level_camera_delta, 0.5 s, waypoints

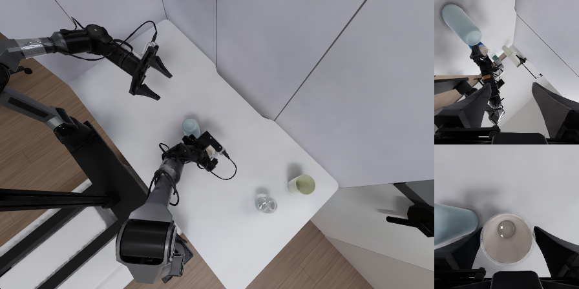R -41 760 186, 33 90 28, 67 -2 -74, 99. L -171 540 345, 81 32 -49, 56 -66 50, 79. Camera 832, 0 96 27, 100 0 0

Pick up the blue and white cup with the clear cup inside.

R501506502500500500490 L500500500
